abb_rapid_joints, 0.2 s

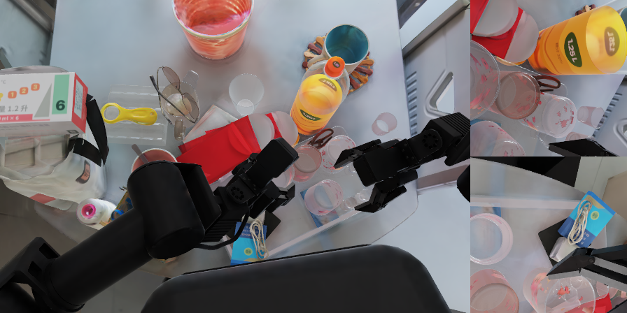R joints 9 -65 23 -123 3 16 67, 253 -211 135, -14 50 -85, 97 25 -2, 78. L joints -19 26 -59 -122 50 64 27, 297 -78 121, 36 -54 -76, -82 -57 1, 68. Camera 159 20 898, 23 -3 -97, -14 -99 0
T_ROB_R: MoveAbsJ [9.2,-64.8,23.0,-123.3,3.0,15.7,66.7], vmax, fine, tool0;
T_ROB_R: g_MoveTo 78.5;
T_ROB_L: MoveAbsJ [-19.1,26.2,-58.6,-122.1,50.2,64.2,26.6], vmax, fine, tool0;
T_ROB_L: g_MoveTo 67.7;

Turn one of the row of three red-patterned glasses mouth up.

T_ROB_R: MoveAbsJ [8.5,-64.3,23.8,-123.3,4.2,15.9,66.9], vmax, fine, tool0;
T_ROB_R: g_MoveTo 79.3;
T_ROB_L: MoveAbsJ [-19.1,26.5,-59.9,-120.6,48.6,62.5,25.5], vmax, fine, tool0;
T_ROB_L: g_MoveTo 54.3;
